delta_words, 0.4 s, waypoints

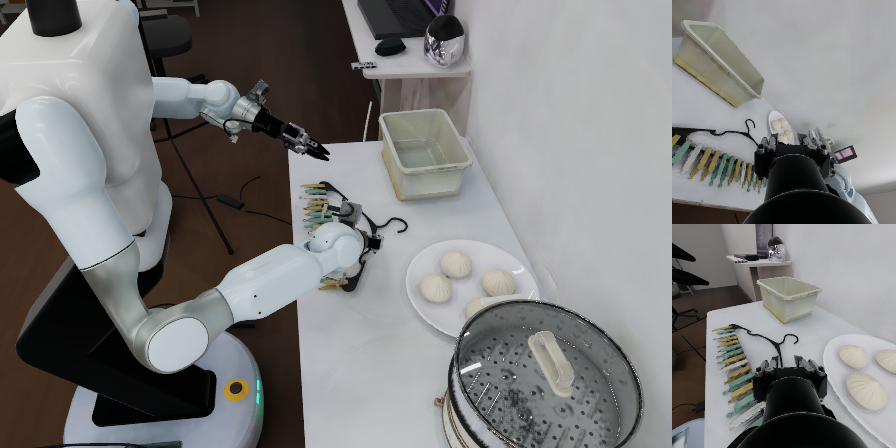R 90 900 906, 33 61 72, 92 -2 -40, 39. L -28 741 1028, 87 31 -37, 4 -81 -58, 47. Camera 974, 0 69 73, 100 0 0

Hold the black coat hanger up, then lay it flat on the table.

R right 2 down 34 away 51 tipnear 4 ccw 6 tipleft 3 close 6 L right 2 up 16 near 29 tipnear 11 tipleft 1 close 5
